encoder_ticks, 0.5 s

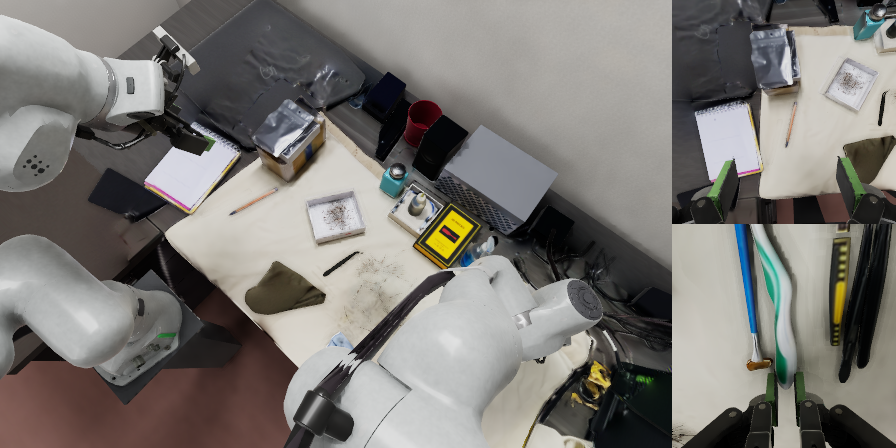R joints 46 36 -46 -125 37 131 -18, 484 -309 18, -22 3 -98, -14 -99 0, 17. L joints 4 -62 6 -161 2 124 11, 344 353 384, 44 -1 -90, -3 -100 -1, 87. Camera 224 -91 987, 24 22 -94, 67 -74 0
2570,2458,1520,620,2474,3535,1838,17,2096,1341,2119,217,2068,3463,2170,87

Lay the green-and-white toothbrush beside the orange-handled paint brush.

2578,2444,1511,611,2465,3532,1842,0,2096,1341,2119,217,2068,3463,2170,87
